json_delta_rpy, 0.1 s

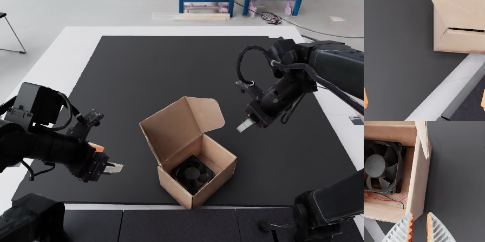R 236 -165 166, 14 47 -87, 75 -63 -22, 10. L 137 161 170, 37 -57 -73, -72 -68 17, 82. Camera -215 -9 624, 72 0 -69, -1 -100 -1

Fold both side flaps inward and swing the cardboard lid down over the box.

{"right": {"position": {"x": 12.9, "y": -5.8, "z": 2.1}, "rotation": {"roll": 2.4, "pitch": 0.6, "yaw": 0.3}, "grip": 0.11}, "left": {"position": {"x": 1.6, "y": -1.5, "z": 0.1}, "rotation": {"roll": 0.1, "pitch": -0.4, "yaw": 0.1}, "grip": 0.90}}
